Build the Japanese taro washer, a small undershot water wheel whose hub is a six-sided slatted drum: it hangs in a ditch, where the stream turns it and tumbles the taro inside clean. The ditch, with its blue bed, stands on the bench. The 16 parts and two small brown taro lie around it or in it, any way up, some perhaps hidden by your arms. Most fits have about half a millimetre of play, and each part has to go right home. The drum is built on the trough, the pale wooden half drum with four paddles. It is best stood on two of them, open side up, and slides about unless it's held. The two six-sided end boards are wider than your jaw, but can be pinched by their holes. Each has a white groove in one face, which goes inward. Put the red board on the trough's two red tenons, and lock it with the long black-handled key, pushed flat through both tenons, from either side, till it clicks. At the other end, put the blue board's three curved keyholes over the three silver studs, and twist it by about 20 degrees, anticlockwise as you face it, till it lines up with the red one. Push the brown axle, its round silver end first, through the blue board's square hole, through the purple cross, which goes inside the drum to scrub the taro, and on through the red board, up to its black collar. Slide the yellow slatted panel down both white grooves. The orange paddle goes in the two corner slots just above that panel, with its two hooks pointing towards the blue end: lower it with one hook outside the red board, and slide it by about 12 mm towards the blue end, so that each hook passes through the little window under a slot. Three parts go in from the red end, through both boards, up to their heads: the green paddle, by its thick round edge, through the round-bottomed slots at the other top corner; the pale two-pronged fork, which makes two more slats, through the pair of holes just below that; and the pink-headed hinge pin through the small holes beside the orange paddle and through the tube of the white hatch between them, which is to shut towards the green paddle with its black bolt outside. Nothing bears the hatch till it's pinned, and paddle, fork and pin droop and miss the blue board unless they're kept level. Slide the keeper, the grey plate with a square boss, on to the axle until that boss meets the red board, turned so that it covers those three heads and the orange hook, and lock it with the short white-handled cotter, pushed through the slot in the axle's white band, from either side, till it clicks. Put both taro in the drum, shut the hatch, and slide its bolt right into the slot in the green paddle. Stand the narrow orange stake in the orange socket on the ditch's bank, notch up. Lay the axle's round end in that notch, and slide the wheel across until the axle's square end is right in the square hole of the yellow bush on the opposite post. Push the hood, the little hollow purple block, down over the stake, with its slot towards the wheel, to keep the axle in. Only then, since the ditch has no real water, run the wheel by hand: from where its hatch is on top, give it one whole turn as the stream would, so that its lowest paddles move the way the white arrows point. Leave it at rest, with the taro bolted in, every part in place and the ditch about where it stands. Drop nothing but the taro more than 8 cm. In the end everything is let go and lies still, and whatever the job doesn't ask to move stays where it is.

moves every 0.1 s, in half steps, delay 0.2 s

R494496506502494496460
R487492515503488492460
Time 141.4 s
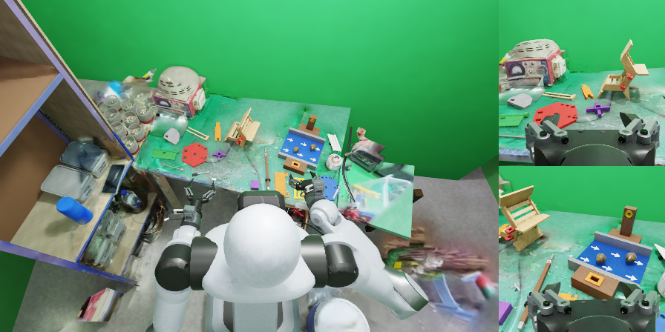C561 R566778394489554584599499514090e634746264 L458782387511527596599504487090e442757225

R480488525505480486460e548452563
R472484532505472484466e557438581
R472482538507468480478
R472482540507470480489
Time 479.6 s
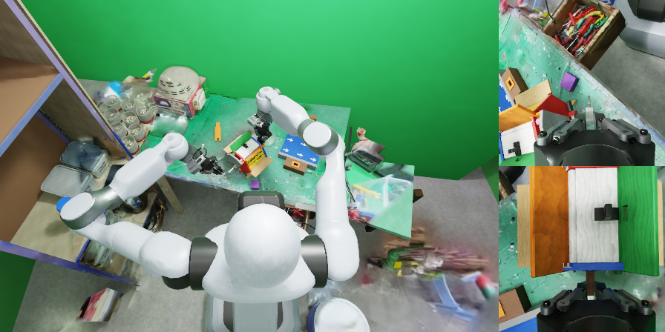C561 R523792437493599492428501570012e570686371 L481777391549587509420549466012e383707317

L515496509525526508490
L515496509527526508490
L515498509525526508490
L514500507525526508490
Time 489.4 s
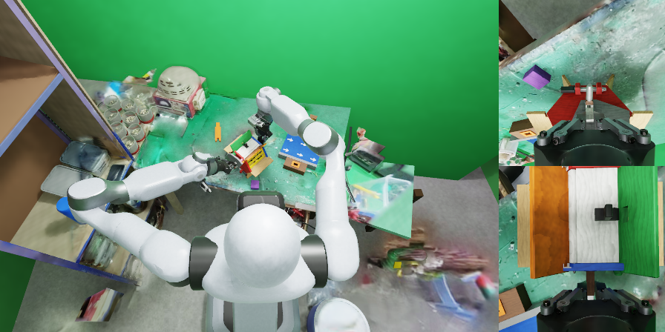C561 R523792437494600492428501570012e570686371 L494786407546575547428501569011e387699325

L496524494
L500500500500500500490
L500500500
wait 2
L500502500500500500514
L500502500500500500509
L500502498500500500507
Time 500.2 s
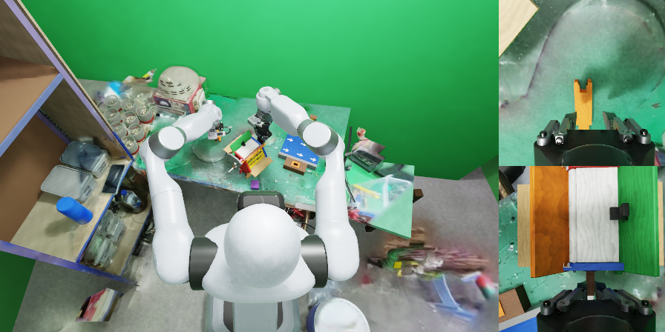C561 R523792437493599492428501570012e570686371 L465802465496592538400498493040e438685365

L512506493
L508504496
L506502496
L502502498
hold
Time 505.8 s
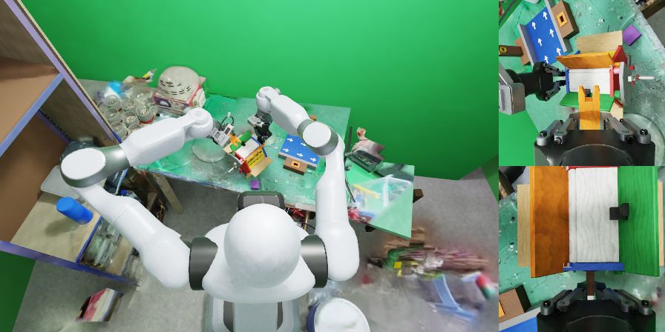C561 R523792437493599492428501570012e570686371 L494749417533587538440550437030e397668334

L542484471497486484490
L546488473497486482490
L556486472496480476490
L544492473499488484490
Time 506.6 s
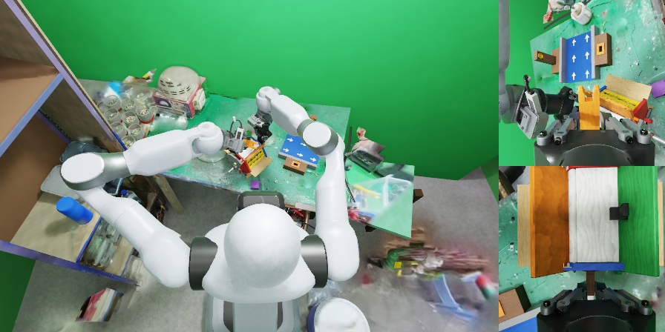C561 R523792437493599492428501570012e570686371 L511743408544578545473559424030e396672335

L556486472497480478490
L546494471497488484490e527444508
L539492476501488488490
L551488475499478480490
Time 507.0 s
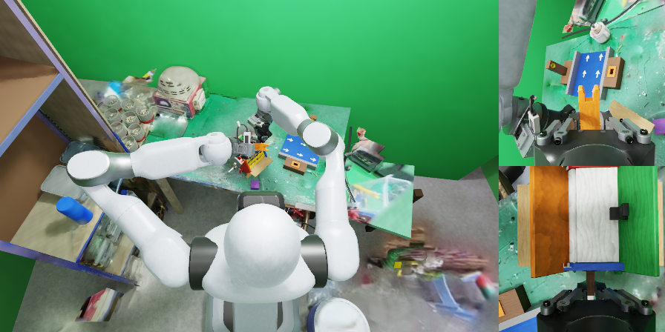C561 R523792437493599492428501570012e570686371 L522740402549572548492559420030e400671339

L542494471497488488490e537454516
L540494473497488488490e533476520
L551486475499478480490
L544494469499488486490
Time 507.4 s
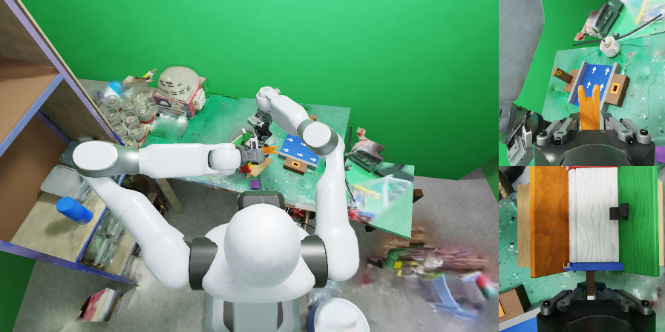C561 R523792437493599492428501570012e570686371 L530737399551567555511558419030e407664343

L546498471497490484490
L557492476496480476490e559494540
L568504472494478474490e579490549
L559512482496476476490
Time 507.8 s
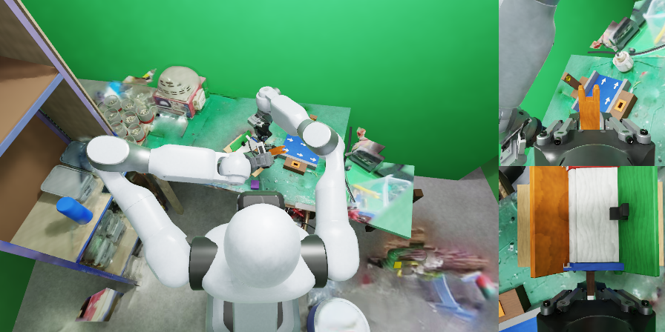C561 R523792437493599492428501570012e570686371 L541736394553560560531552421030e415667350

L554526495496476474490
L552534503494476474490e575550549
L545548517494476474490e571564544
L542556525494476476490
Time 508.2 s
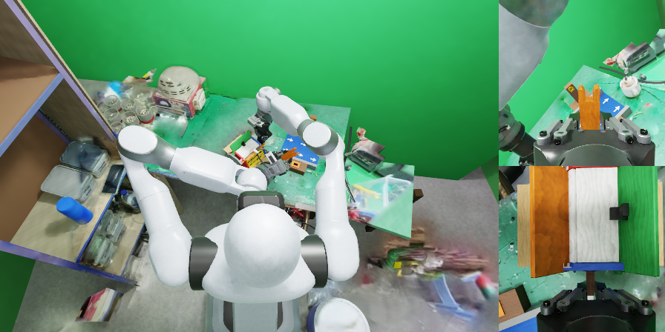C561 R523792437493599492428501570012e570686371 L552739393552551569554542428030e430673360

L521544517495484486490
L517540521497488488490
L518548535499482482490
L518558533497482484490e527588510
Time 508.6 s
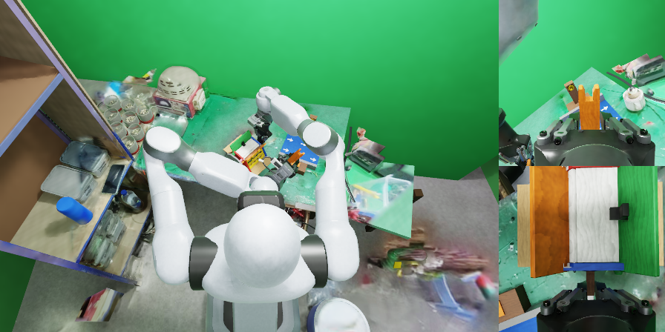C561 R523792437493599492428501570012e570686371 L558746397549546574569532435030e440686365

L516558533495484486490e520590503
L516558539495484484490
L517560543497482482490
L508542528497488490490e514562493
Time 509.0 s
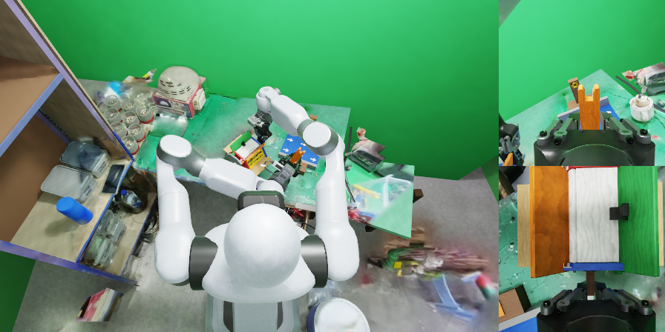C561 R523792437493599492428501570012e570686371 L562758404546542579579521443030e445700366

L508544528497488492490e511568489
L512546537497484484490
L513560539497482484490
L510540525499490490490e515560485
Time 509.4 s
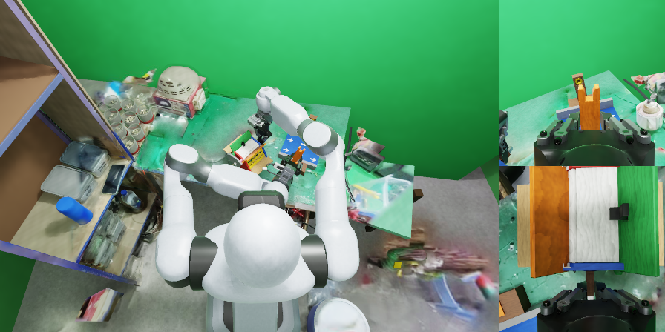C561 R523792437493599492428501570012e570686371 L564765410542539582585514449030e448712365

L509536519498492494490e509560481
L507534522497490492490
L509532521499492492490
L507526516499494492490
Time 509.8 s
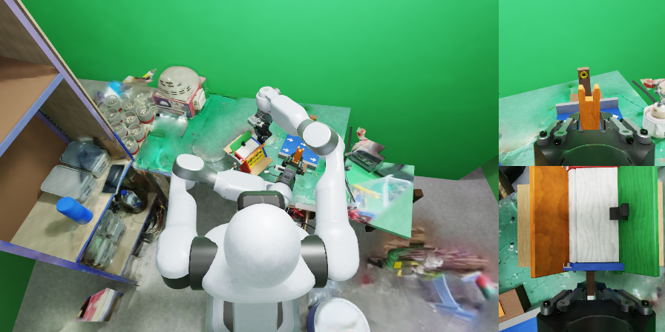C561 R523792437493599492428501570012e570686371 L566775416538537585590506458030e452724362

L505518512498496496490e503540482
L504516506e499540482
L500516504
L496518504500498500490
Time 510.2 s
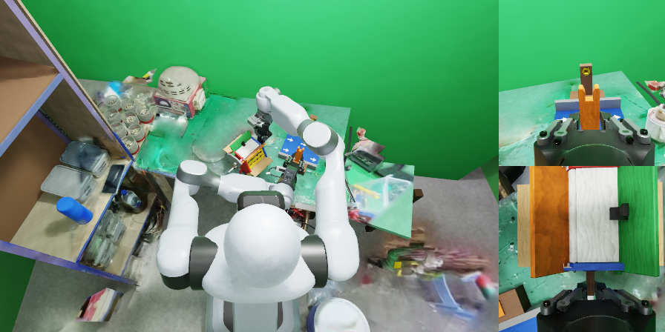C561 R523792437493599492428501570012e570686371 L568778418537536585591502460030e453730360

L498516502
L502518500e499528484
L504514500e499532482
L500510500
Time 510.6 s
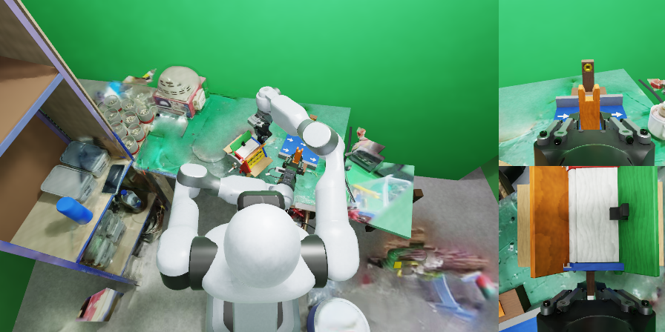C561 R523792437493599492428501570012e570686371 L568781419536536586592502460030e453734358

L496502502
hold
hold
hold
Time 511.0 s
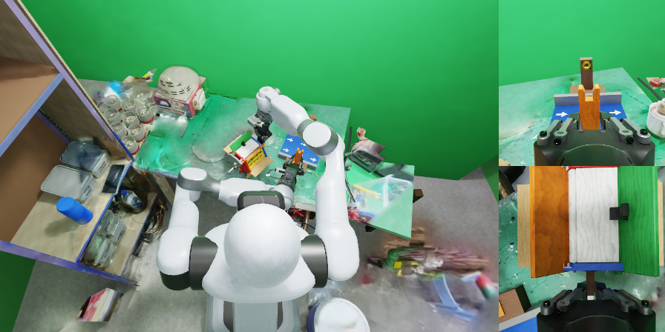C561 R523792437493599492428501570012e570686371 L567783419536536586592502460030e453737356

hold
L498502498
L496504496496500502490
L498508496
L500506498e497518488
L500510498e497524486
L498516498
L498514502
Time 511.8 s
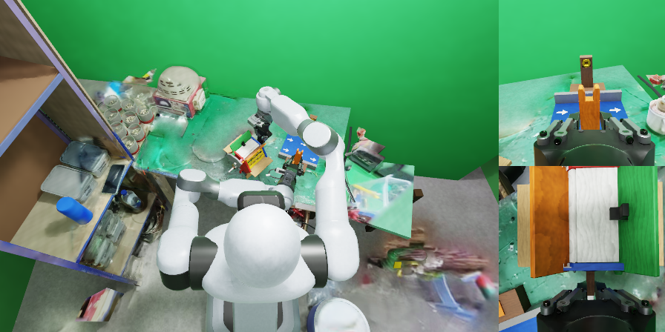C561 R523792437493599492428501570012e570686371 L567784418536538585592502460030e453738355

L498512502
L500508500
L498506500e499512492
L498504502e499512492
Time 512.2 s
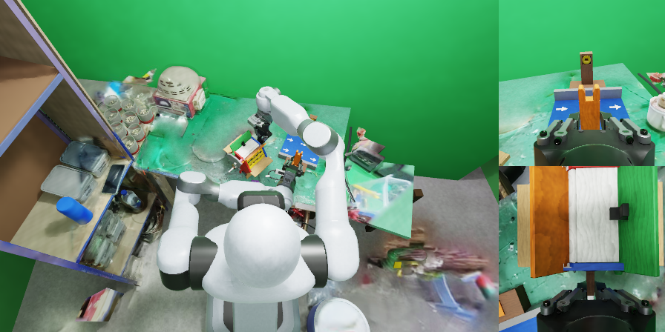C561 R523792437493599492428501570012e570686371 L567786418536538585592502460030e452740354

L498504502
hold
hold
hold
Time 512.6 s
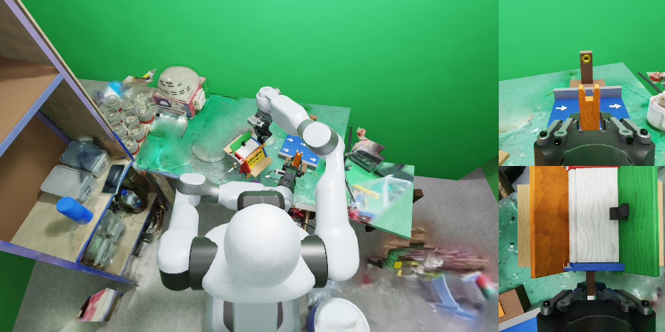C561 R523792437493599492428501570012e570686371 L567786418536538585592502460030e452742353

L498508502500498500509
L498514502
L498520500
L500520498
L500514498e499518486
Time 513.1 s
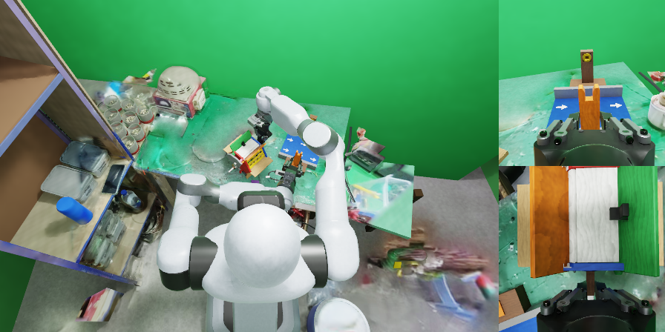C561 R523792437493599492428501570012e570686371 L567788418536538585592502461030e453743352

L500512500e497520484
L500514500
L500512500
L498518498
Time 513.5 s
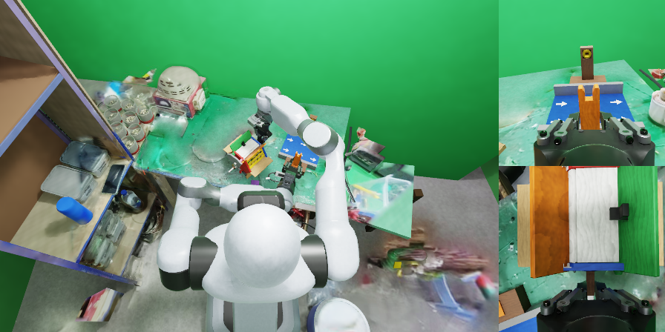C561 R523792437493599492428501570012e570686371 L567790418536537586592502461030e453745351

L498524498
L498520498
L498514496e497514488
L498504498e497512490
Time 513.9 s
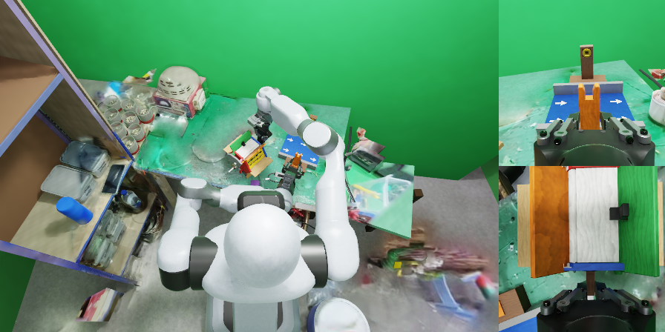C561 R523792437493599492428501570012e570686371 L567792418536537586592502461030e453746350

L498504500
hold
hold
hold
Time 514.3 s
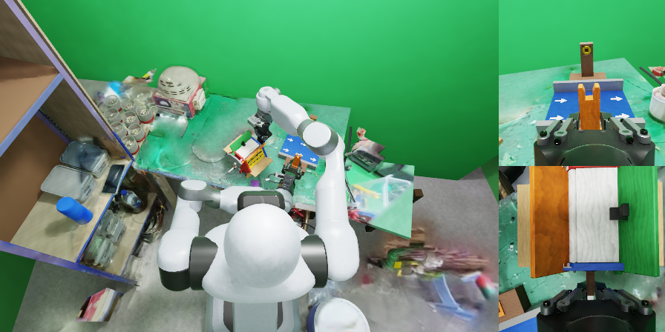C561 R523792437493599492428501570012e570686371 L567793418536538585592502461030e453748349

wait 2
R500500500500500500514 L498502500498500500514
R500500500500500500513 L498502500500500500508
R500500500500500500511 L502496500
L506496498
L506496498
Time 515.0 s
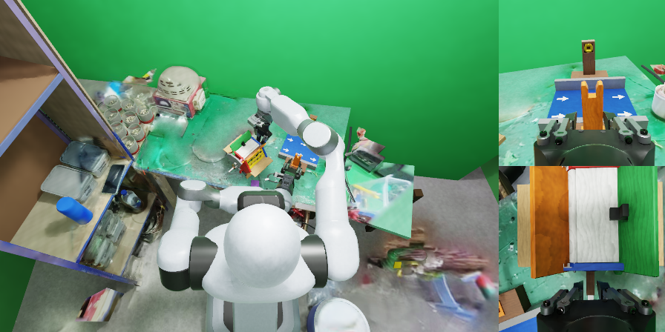C561 R523792437493599492428501570023e570686371 L566794418535538585592502461039e452748349

L506496498
L504498498
hold
hold
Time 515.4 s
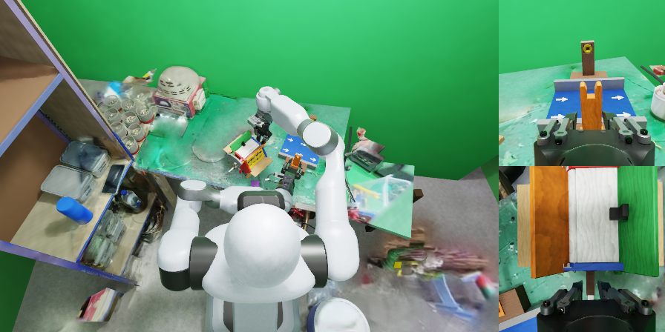C561 R523792437493599492428501570024e570685371 L567793418535538585592502461039e452748349

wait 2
R500484500 L495492484
R502470502 L490484471
R502446504 L475480459500500496511
R502434502502502502500 L465480456498502494511e450516475
R498430494508502503500 L449484461495504486508e422514467
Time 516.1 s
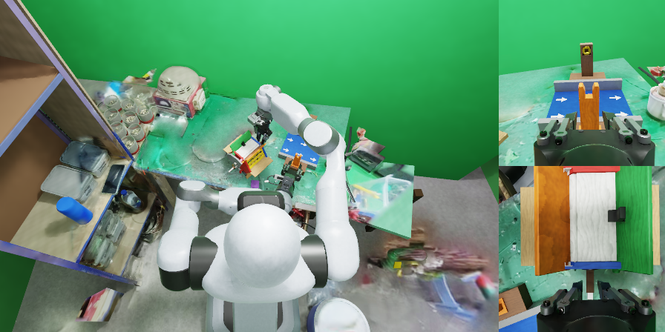C561 R523786437494599492428501569024e572682370 L565790413536537586592501461042e448748347

R497434480512502505500 L438480470493506478500
R492446474510500505500 L439482480493506482500
R492448472510500505500 L442480478493506482500
R490444473512500507500e556456474 L440480472493506480500
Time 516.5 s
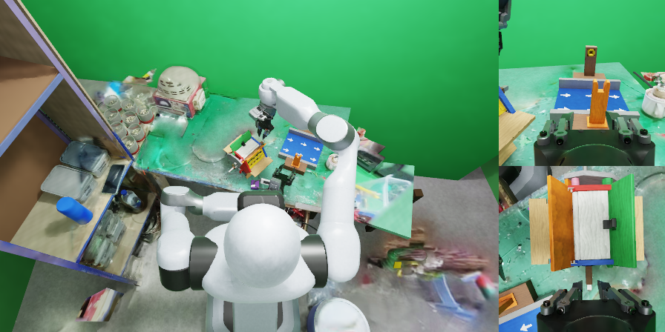C561 R523773436490600499430494571024e580671367 L554787407543536582590489457049e432749341

R492436470512500507500e560456470 L430482472491506481500e402486444
R491460479506500506500 L459488483493504488500e439494460
R491468477508500503500 L455486485495502486500
R492464470514504505500 L446480477493506480500
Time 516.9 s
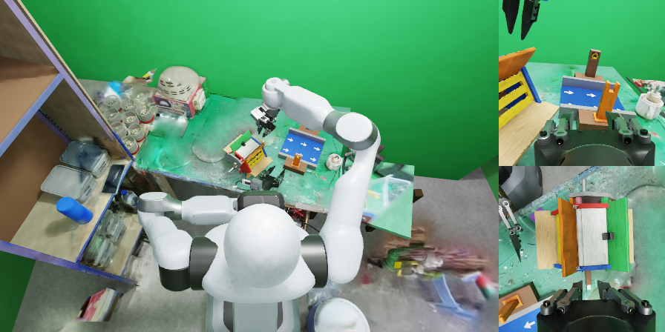C561 R522763432486599507431486571024e589663362 L544785402551535579586477454049e417745334

R492450464518502507500 L424486477491506481500
R492470472510500503500 L457486485495504488500
R492484472510500501500 L455488485495502488500
R490486471516502503500 L448480477493506480500e438468438
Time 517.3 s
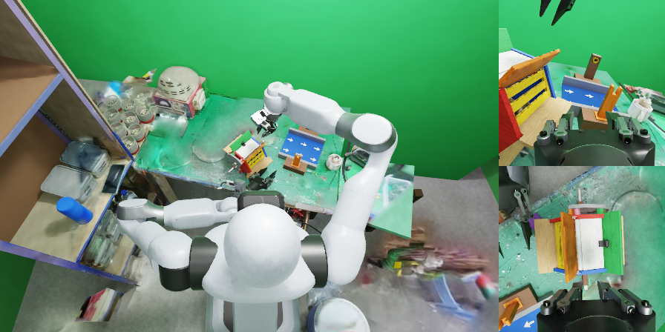C561 R521756427483597516434477571024e597657357 L534781398558531575580465452049e403740325

R491482460518502503500 L424484477491506481500e429456424
R492490470510500501500 L453488487495502488500
R492500472510500501500 L453488489495502490500
R494508474516504501500 L448482477493506482500
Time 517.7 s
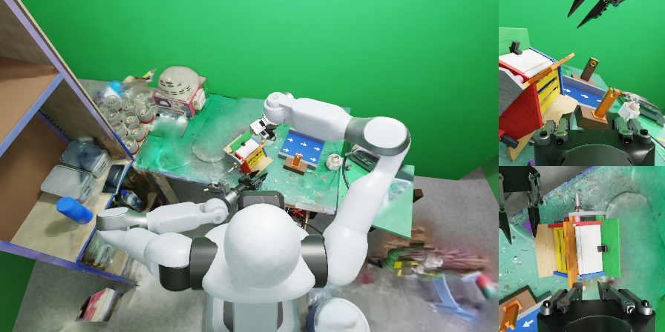C561 R519753420482595527435468569024e602653352 L523778394565527571573453451049e391732313

R492514462516502501500 L425484479493504480500
R494510472510498499500e514504495 L455490487495502488500
R496518476510500499500 L459492491496502492500
R494524476512502499500 L461484484495504486500
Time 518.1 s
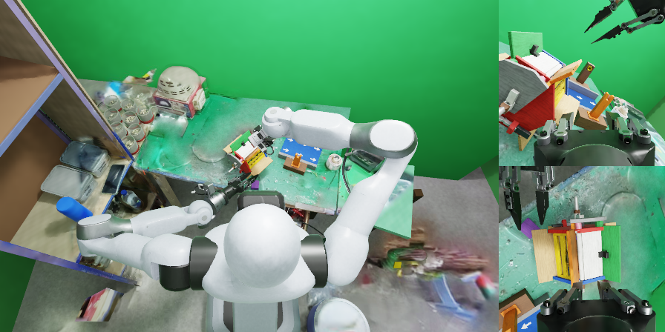C561 R518754416482591537437460566024e605653350 L513776390571522567565442451049e383723304

R494532468510500499500 L449490489495502488500
R496526476508500499500 L459496491495502490500
R499522480506500500500e488490501 L466498494498502494500
R499514488e484480497 L478500497
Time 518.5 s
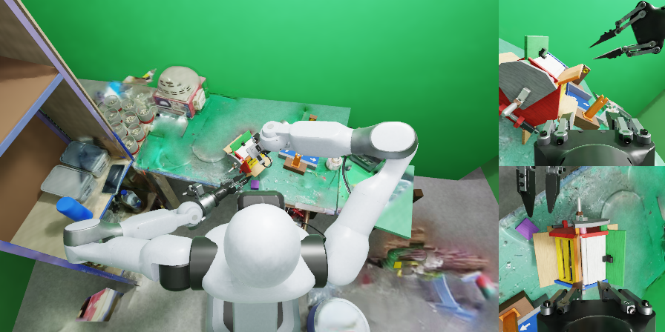C561 R517758413482587545438454564024e606653350 L506772386575517564557434450049e380717299

R501510490504500498500 L480498501498500498500
R499508492506500498500 L482498499498500496500
R497512488 L480500499498500496500
R499514490504500500500 L482500497
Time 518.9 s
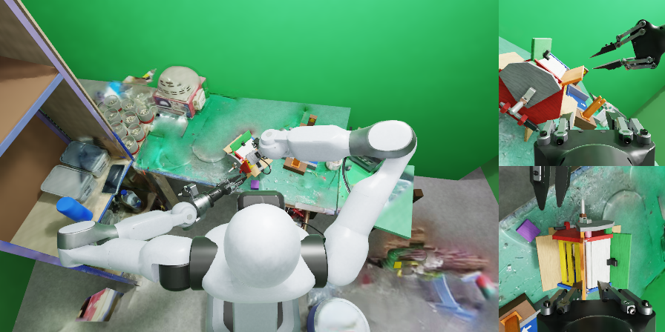C561 R516760411483586548438452562024e604652350 L503771385576516562555433450049e379714296

R499514492e480482499 L480500497498500498500
R499514486502500498500e474474498 L482498497498500496500
R502506494 L486500501
R502504496 L490502503
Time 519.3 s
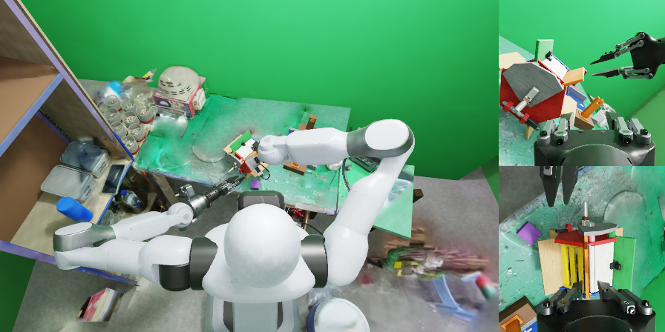C561 R516762409483585550438451561024e602651351 L501771384577514562552430451049e378712294

Re494492496 L494500504
L494500504
L494500504
L494502504
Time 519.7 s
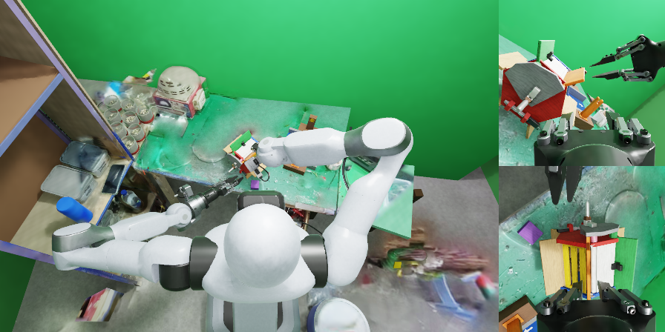C561 R516762409484584551438451561024e600649350 L500771383578514562552430451049e378711294

L496502502
hold
hold
hold
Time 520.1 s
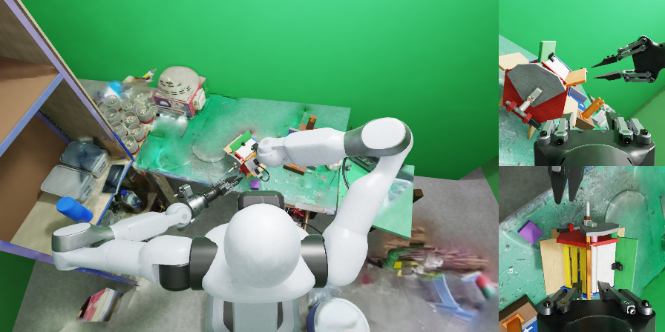C561 R516763409484584551438451561024e600649351 L499771384577514562552430451049e378711294

R499514510502500502500
R497524516
R501524510
R497518512e472486504
R497518512e466480502
R501514514
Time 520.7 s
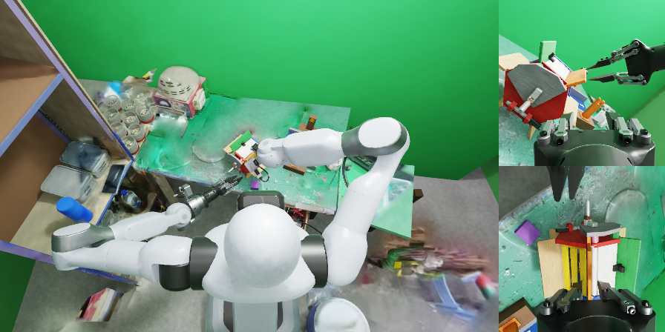C561 R515767411482584551438450561024e598650352 L499771384577514562552430451049e377711294

R503512512
R499512510
R499514510e476490502
R499514510e472486502
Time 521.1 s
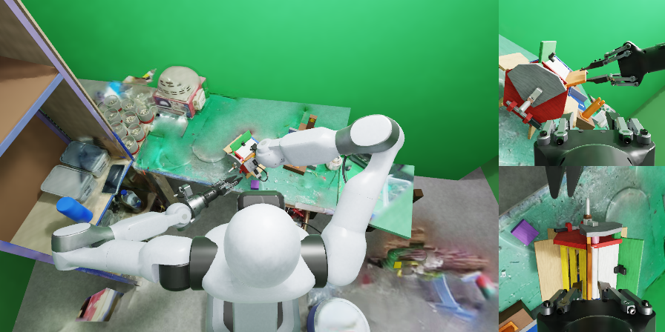C561 R515769413483584552438450561024e593648353 L499771384577514562552430451049e377711294

R503508510
R502502506502500500477
R500500502500500500477
R502502500500500500487
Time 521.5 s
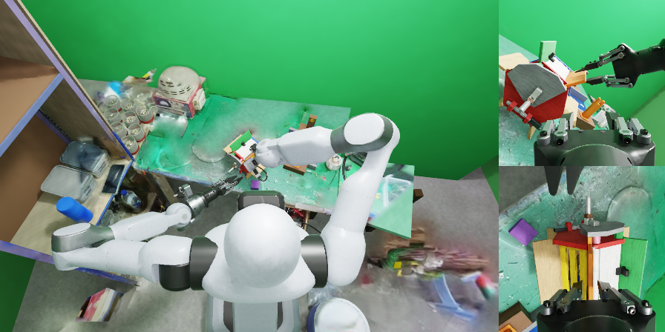C561 R514771414483584552438450560019e590647354 L499771384577514562552430451049e377711294

hold
hold
hold
hold
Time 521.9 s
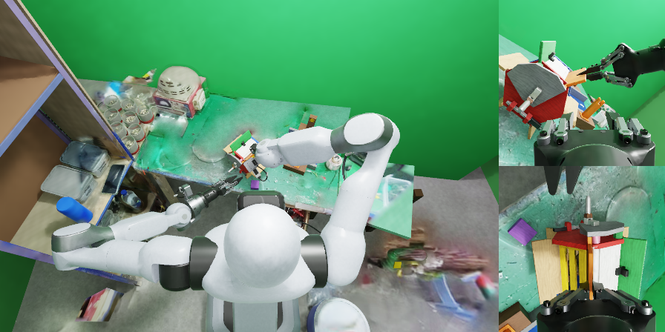C561 R514771414483584552438450560006e591647353 L499771384577514562552430451049e377711294

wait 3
R500482500
R500464500
R498450502
R491442509e496458470
R491458511e493470478
R495478510
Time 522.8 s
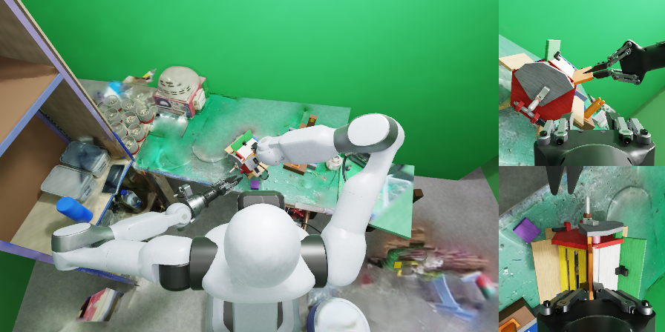C561 R515765413483585550438451562006e591644351 L499771384577514562552430451049e377711294

R497490508
R495488508
R493488508
R495490508
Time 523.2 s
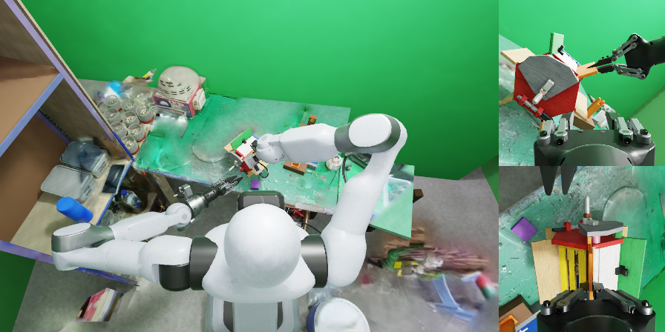C561 R515764413484584551438451561006e591641349 L499771384577514562552430451049e377711294

R494492506
R496494502
R498498502
hold
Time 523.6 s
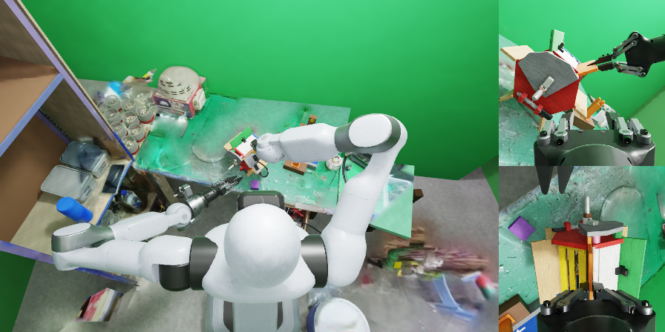C561 R515763414483584552438450560006e591641349 L499771384577514562552430451049e377711294

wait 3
R514494507504498502495
R531488516508496501495
R554480523512496503495
R562478526514494505495
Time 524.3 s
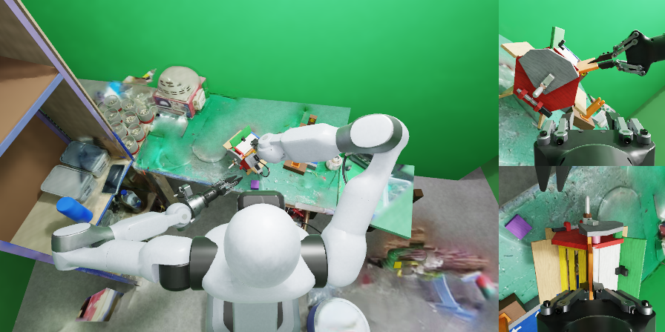C561 R517761416481582554437447557006e594640347 L499771384577514562552430451049e377711294

R558482522512496503495e536484466
R555482521510496503495e530484466
R560478524514492503495
R566476530514494503495
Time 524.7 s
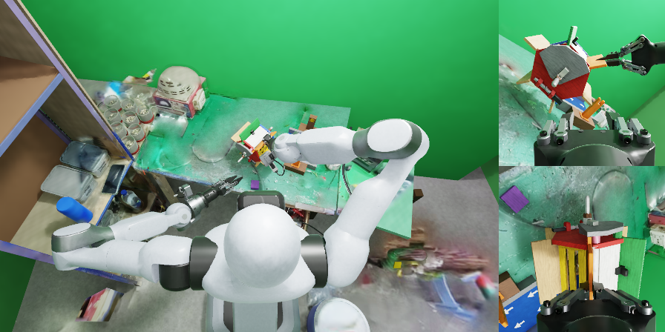C561 R526757421476576560437441550006e602639342 L499771384577514562552430451049e377711294

R564480526512496503495
R562478526512494505495
R562478526512494505495
R566482526508494501495
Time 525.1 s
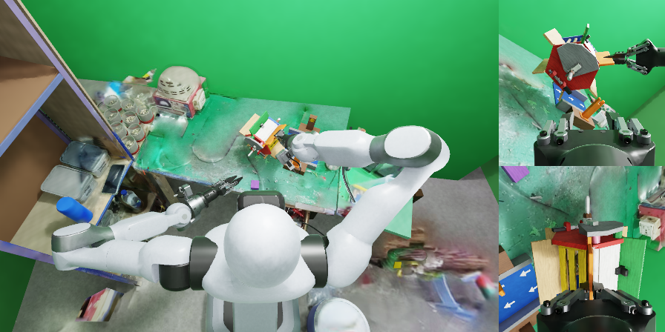C561 R538753426471569566435435539006e610639335 L499771384577514562552430451049e377711294

R570484528506494500495
R570486528506496502496e544514467
R572490524500494500496e540516469
R573496519494492498496
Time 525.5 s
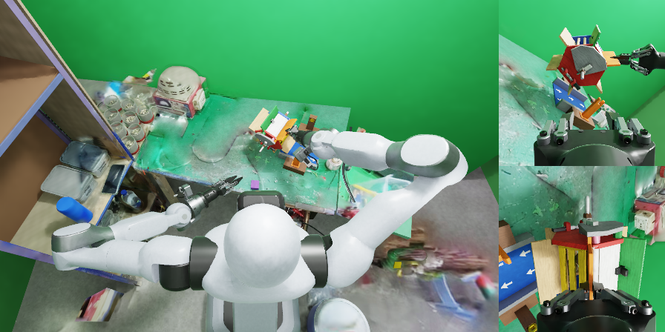C561 R552749432465564568434432531006e620640328 L499771384577514562552430451049e377711294

R573496521494494496496
R577500519490494495496
R577506513483492491496
R577506515483492491496
